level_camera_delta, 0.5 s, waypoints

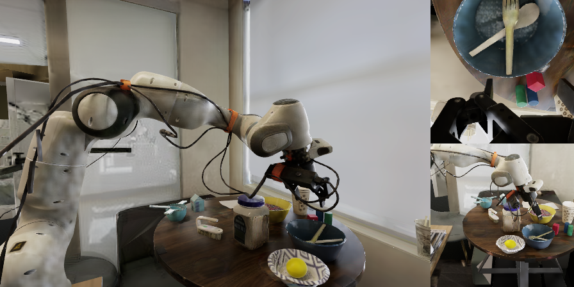R 306 231 664, 34 90 27, -63 0 78, 78. Camera 390, 0 6 100, 100 0 0

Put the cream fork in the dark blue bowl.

R490493490496503503510
